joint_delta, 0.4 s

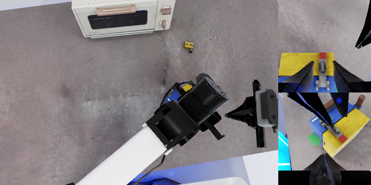R joints -16 80 73 -82 -43 -93, 256 -255 199, 17 65 -74, 97 -25 1, 0. L joints -59 128 132 -55 2 4, 291 -190 205, 29 -55 -78, -89 -46 -1, 29. Camera 153 10 764, 34 -4 -94, -14 -99 0

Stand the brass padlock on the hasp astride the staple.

R531534583489564466500 L502377331565477477501
